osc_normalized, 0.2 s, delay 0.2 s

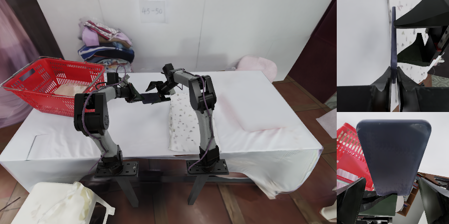R 400 68 139, 12 65 -75, -79 -40 -47, 86. L 364 119 160, 55 -67 -49, -11 -65 75, 8. Camera -338 -4 799, 68 -4 -74, -3 -100 2

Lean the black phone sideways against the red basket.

[-0.048, -0.054, 0.064, -0.003, -0.021, -0.009, -1.00, -0.046, 0.121, -0.061, 0.009, -0.101, 0.008, 1.00]
